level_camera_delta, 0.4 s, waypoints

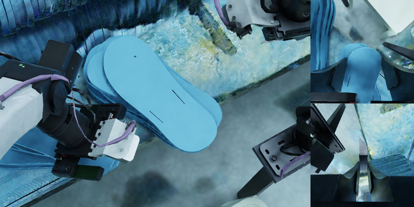R 250 610 399, -5 100 7, -22 -8 97, 17. L -97 735 214, 54 82 -18, -29 -2 -96, 80. Camera 804, 1 92 39, 100 -1 0

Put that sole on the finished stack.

R500500500500500500494 L501498499500500500507
